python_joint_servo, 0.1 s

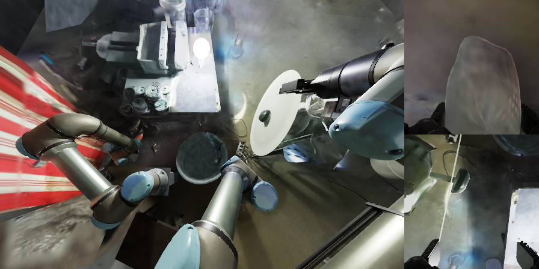R joints 45 -127 111 -95 -69 -40, 379 -307 875, 48 6 -88, -6 100 3, 87. L joints 135 -15 114 -189 -91 36, 194 698 83, 0 0 -100, -23 97 0, 83. Camera 88 -5 1216, 30 2 -95, 7 -100 0
right.servo_j([0.788, -2.215, 1.942, -1.664, -1.212, -0.692])
right.gripper.move(0.087)
left.servo_j([2.364, -0.257, 1.985, -3.297, -1.581, 0.631])
left.gripper.move(0.083)

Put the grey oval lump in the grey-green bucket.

left.servo_j([2.242, -0.374, 2.128, -3.324, -1.582, 0.630])
left.gripper.move(0.045)
